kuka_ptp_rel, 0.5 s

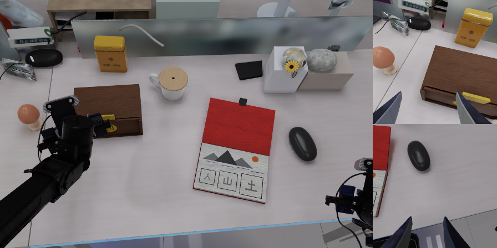R joints -38 55 51 -49 -18 -22, 233 -430 170, 63 -14 -77, -21 -98 0, 39. L joints -19 94 60 -1 -30 -25, 455 222 147, 83 21 -51, 29 -95 8, 69. Camera 30 15 865, 49 -9 -86, -7 -100 7

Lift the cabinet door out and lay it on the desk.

R: GRIP(40.2)
L: PTP_REL {A1 -6.98, A2 0.79, A3 -13.23, A4 26.67, A5 -3.87, A6 9.47}
L: GRIP(68.1)
